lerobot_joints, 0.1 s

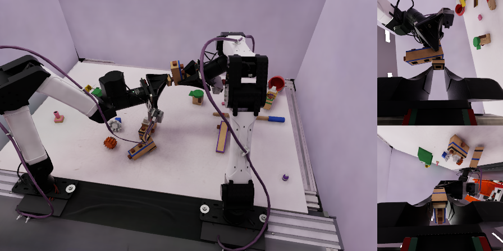R joints 10 119 109 -74 -53 77, 378 -83 220, -6 80 -60, -92 -28 -28, 31. L joints -43 97 41 56 16 106, 358 -26 220, 54 -84 -1, 24 16 -96, 30. Camera -346 -219 727, 70 11 -71, 15 -99 0
{"right_j1.pos": 10.1, "right_j2.pos": 119.0, "right_j3.pos": 109.3, "right_j4.pos": -73.8, "right_j5.pos": -53.2, "right_j6.pos": 77.5, "right_grip.pos": 33, "left_j1.pos": -42.5, "left_j2.pos": 97.3, "left_j3.pos": 41.2, "left_j4.pos": 56.4, "left_j5.pos": 15.7, "left_j6.pos": 105.9, "left_grip.pos": 32}

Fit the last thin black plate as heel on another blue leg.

{"right_j1.pos": 10.7, "right_j2.pos": 118.9, "right_j3.pos": 109.1, "right_j4.pos": -73.5, "right_j5.pos": -53.1, "right_j6.pos": 77.2, "right_grip.pos": 21, "left_j1.pos": -42.7, "left_j2.pos": 97.3, "left_j3.pos": 41.7, "left_j4.pos": 55.7, "left_j5.pos": 16.7, "left_j6.pos": 106.3, "left_grip.pos": 21}
